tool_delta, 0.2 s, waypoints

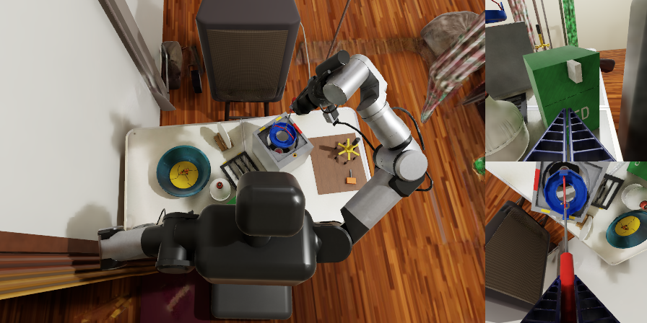R 164 869 482, -26 94 22, -62 1 -79, 16. L -127 1262 148, 96 6 28, 27 12 -96, 5. Camera 1403, -1 95 31, 100 1 0

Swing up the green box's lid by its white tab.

R500500500500500500484 L498506507500500495499
